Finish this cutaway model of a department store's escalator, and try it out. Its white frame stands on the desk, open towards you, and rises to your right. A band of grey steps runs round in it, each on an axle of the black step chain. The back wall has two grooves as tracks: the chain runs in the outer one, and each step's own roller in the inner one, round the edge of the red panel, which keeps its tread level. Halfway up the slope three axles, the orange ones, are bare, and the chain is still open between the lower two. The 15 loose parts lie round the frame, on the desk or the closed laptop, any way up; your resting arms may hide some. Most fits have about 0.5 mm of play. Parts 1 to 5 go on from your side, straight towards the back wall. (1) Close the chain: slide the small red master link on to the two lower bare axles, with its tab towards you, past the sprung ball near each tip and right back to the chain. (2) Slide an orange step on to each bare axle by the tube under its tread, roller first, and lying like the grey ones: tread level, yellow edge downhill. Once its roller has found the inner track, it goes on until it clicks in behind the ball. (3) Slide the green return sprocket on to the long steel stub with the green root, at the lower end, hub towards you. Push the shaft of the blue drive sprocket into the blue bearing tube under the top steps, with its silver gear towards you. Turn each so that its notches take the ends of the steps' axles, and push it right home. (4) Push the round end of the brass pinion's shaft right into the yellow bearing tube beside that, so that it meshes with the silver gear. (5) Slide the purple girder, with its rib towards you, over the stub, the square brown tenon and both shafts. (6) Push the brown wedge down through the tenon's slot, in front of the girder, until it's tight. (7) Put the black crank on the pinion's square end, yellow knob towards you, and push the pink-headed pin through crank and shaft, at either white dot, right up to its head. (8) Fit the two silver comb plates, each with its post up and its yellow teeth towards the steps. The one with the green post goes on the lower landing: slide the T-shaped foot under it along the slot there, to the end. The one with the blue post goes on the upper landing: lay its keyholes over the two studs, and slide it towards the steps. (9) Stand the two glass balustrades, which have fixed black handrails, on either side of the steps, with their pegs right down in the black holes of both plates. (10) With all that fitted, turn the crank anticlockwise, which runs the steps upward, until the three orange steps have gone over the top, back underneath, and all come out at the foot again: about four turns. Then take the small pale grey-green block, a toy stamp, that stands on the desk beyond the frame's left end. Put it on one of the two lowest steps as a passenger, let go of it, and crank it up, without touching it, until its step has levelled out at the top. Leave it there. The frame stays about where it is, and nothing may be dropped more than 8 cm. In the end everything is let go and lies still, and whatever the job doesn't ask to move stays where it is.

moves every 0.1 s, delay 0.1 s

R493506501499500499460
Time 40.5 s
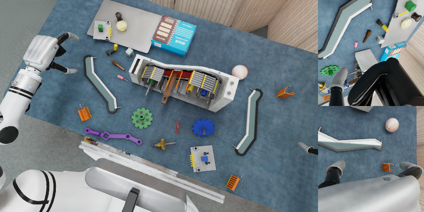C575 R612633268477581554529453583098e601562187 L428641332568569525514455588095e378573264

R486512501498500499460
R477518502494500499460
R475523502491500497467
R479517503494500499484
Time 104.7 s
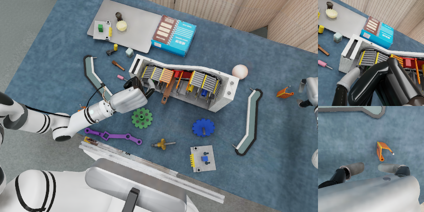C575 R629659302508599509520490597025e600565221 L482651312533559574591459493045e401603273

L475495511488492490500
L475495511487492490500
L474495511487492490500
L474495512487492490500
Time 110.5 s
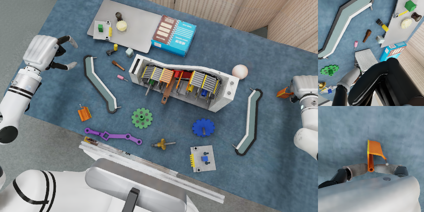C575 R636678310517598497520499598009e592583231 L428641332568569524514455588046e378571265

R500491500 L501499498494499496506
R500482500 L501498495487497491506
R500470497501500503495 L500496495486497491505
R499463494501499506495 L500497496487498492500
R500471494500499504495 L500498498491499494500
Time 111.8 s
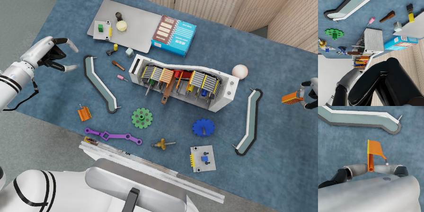C575 R621651296485599493510509599009e599551219 L430638326588548505496498600048e379552266

R470480495499497508495 L507498494490498493500
R471480495498496507495 L508499494490498493500
R470481496499496507495 L508498494490499494500
R470482496499496507495 L508497494490499493500
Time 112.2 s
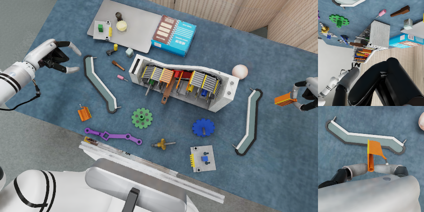C575 R609644293473596489505512599009e597541218 L433638324592538501493513599048e381547267

R469482496498498508495 L509498493490499493500
R469482497498497506495 L511498492490499494500
R469483498499497506495 L511497493490499494500
R468484498499498507495 L511497493490498493500
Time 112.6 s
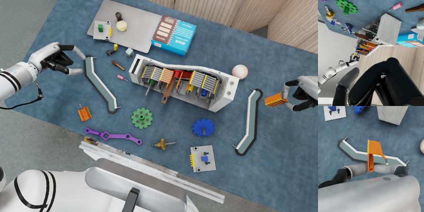C575 R596637290463592485500516599009e593534218 L437637321596528499493529596048e383543267

R467484499498498507495 L512498492490498493500
R468484499498497506495 L512498492490499493500
R468485499498497505495 L512498493491499494500
R467486500498498506495 L512498492491499494500
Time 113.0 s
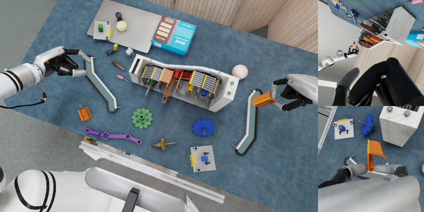C575 R582632289454587481496520598009e590528218 L442636318599517499494542590048e384540267

R467486501498498506495 L513497492490499493500
R467486501499498505495 L513498491490499494500
R466487501499498505495 L513498492491499494500
R466487503498498505495 L513498491490499493500
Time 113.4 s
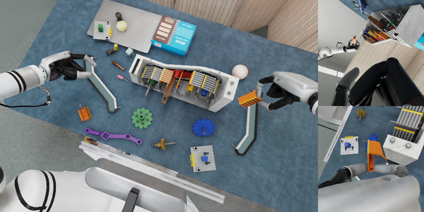C575 R568627288447582477493522597009e587524218 L447635315600506501496556583048e385539268

R466488504498498504495 L514498491490499493500
R466489503499498504495 L513499492491499494500
R465488504499499505495 L514498492491499494500
R465488505499499505495 L517498489489499492500
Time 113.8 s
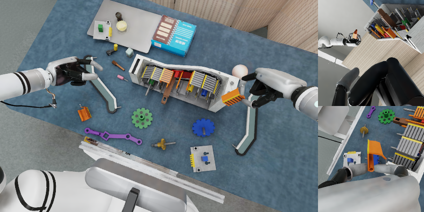C575 R555623289442577474489525596009e584521219 L452634312600495504500567574048e385539268

R464488504499499504495 L520498487487499491500
R476492503499499503495 L514500490492500494500
R481493503499499503495 L515499490492500494500
R480494503499499502495 L520497488486498490500
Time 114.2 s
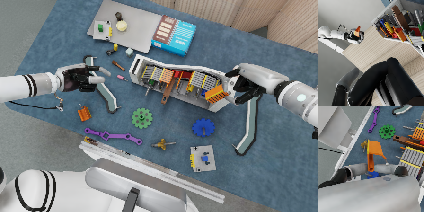C575 R544619290439574472488526596009e582519220 L459633308598484510507577563048e386541270

R479494502499499502495 L524498484485499490500
R482494501499499502495 L524499483487500491500
R490497501 L525498483486499490500
R495498500 L527497483485498489500
